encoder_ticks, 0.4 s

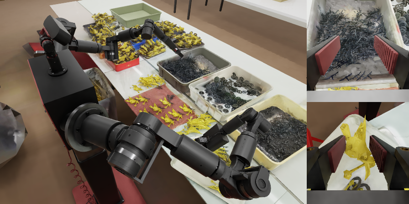R joints -69 40 85 -83 95 115 -118, 352 -365 75, -49 27 -83, 49 87 0, 41. L joints 23 74 -61 -75 -22 88 -49, 744 246 242, 67 -5 -74, -6 -100 2, 58. Camera -104 -704 956, 40 61 -69, 84 -55 1
1258,2502,3018,1100,3126,3354,701,41,2311,2887,1353,1192,1795,3046,1490,58

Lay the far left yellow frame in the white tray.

1256,2518,3001,1121,3099,3339,663,23,2314,2887,1355,1199,1795,3045,1491,60
